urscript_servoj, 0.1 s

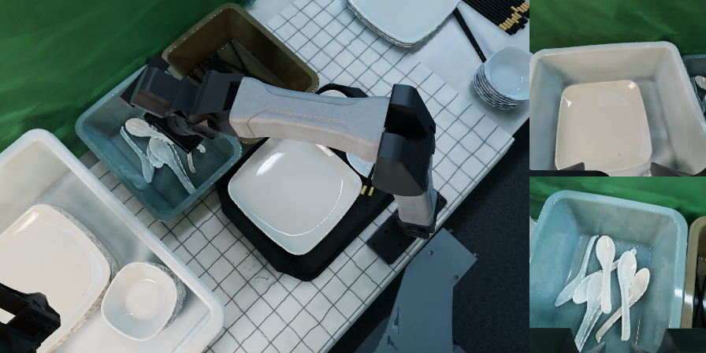R joints 29 118 104 -43 8 15, 438 -72 122, 54 13 -83, 20 -98 -2, 26. L joints -1 75 79 -47 0 0, 341 290 254, 74 -2 -67, -3 -100 0, 73. Camera 149 3 778, 18 -19 -97, -70 -71 1
servoj([0.5062, 2.0530, 1.8140, -0.7584, 0.1472, 0.2597]) # right
rq_move(167) # right
servoj([-0.0201, 1.3043, 1.3827, -0.8125, 0.0072, 0.0071]) # left
rq_move(2) # left

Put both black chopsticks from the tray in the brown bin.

servoj([0.4966, 1.8951, 1.6600, -0.7988, 0.2090, 0.4075]) # right
rq_move(168) # right
